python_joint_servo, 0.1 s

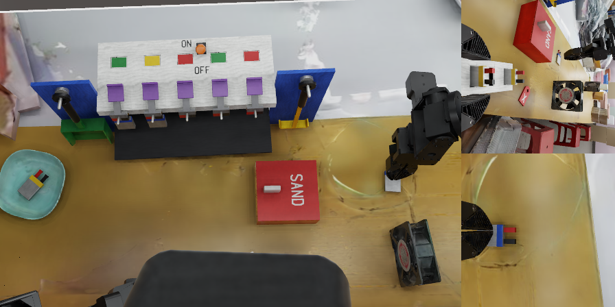R joints -37 -48 50 -66 -114 70 -49, 340 -353 44, -15 3 -99, -11 -99 -1, 0. L joints 1 60 -75 -94 12 -31 -2, 124 74 79, 25 -88 -41, -96 -27 0, 45. Camera 96 1 1104, 27 -1 -96, -4 -100 0
right.servo_j([-0.648, -0.833, 0.866, -1.147, -1.985, 1.221, -0.847])
right.gripper.move(0.000)
left.servo_j([0.014, 1.055, -1.303, -1.637, 0.206, -0.547, -0.028])
left.gripper.move(0.045)

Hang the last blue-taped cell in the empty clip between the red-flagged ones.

right.servo_j([-0.653, -0.838, 0.887, -1.121, -2.008, 1.224, -0.855])
left.gripper.move(0.046)
